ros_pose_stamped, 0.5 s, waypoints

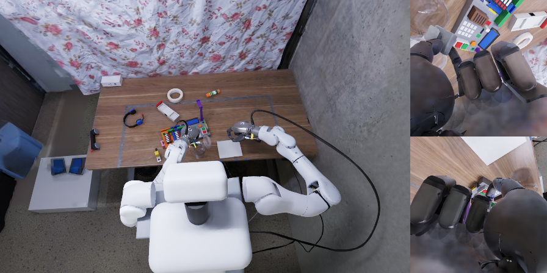R 393 -186 159, -9 33 -94, -96 -27 0, 0, tips -37 -152 228, -39 -159 232, -20 -140 138, -1 -142 133, 16 -149 128. L 392 7 157, 4 2 -100, 100 6 4, 6, tips -78 154 209, -80 175 215, -43 152 124, -25 150 119, -8 162 112. Camera -192 -21 1305, 47 -1 -88, -6 -100 -1
right_pose: {position: {x: 0.3927, y: -0.1859, z: 0.1586}, orientation: {x: -0.784, y: 0.596, z: 0.139, w: 0.105}}
right_gripper: {position: 0.0000}
right_thumb: {thumb_x: -0.0369, thumb_y: -0.1520, thumb_z: 0.2280}
right_index: {index_x: -0.0389, index_y: -0.1594, index_z: 0.2324}
right_middle: {middle_x: -0.0196, middle_y: -0.1399, middle_z: 0.1379}
right_ring: {ring_x: -0.0009, ring_y: -0.1417, ring_z: 0.1332}
right_little: {little_x: 0.0162, little_y: -0.1493, little_z: 0.1280}
left_pose: {position: {x: 0.3918, y: 0.0074, z: 0.1565}, orientation: {x: 0.684, y: 0.729, z: 0.021, w: 0.006}}
left_gripper: {position: 0.0064}
left_thumb: {thumb_x: -0.0775, thumb_y: 0.1538, thumb_z: 0.2088}
left_index: {index_x: -0.0798, index_y: 0.1752, index_z: 0.2151}
left_middle: {middle_x: -0.0428, middle_y: 0.1521, middle_z: 0.1242}
left_ring: {ring_x: -0.0251, ring_y: 0.1502, ring_z: 0.1187}
left_little: {little_x: -0.0085, little_y: 0.1617, little_z: 0.1115}

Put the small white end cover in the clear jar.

right_pose: {position: {x: 0.3928, y: -0.1859, z: 0.1586}, orientation: {x: -0.784, y: 0.596, z: 0.139, w: 0.105}}
right_ring: {ring_x: -0.0009, ring_y: -0.1417, ring_z: 0.1331}
left_pose: {position: {x: 0.3764, y: -0.0008, z: 0.1405}, orientation: {x: 0.666, y: 0.746, z: 0.006, w: 0.006}}
left_gripper: {position: 0.0000}
left_thumb: {thumb_x: -0.0780, thumb_y: 0.1531, thumb_z: 0.2092}
left_index: {index_x: -0.0795, index_y: 0.1748, index_z: 0.2149}
left_little: {little_x: -0.0085, little_y: 0.1618, little_z: 0.1115}
